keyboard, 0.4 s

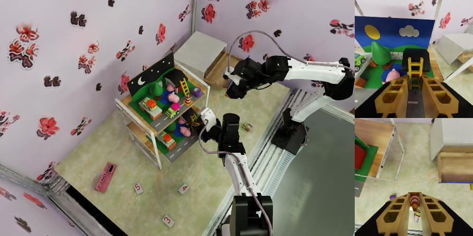R 227 799 620, -47 84 28, 52 0 86, 15. L 77 812 472, -64 37 67, 71 -4 70, 21. Camera 1024, 0 86 52, 100 0 0

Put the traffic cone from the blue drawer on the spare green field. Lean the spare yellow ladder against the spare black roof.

R> x15 L> f2 x12
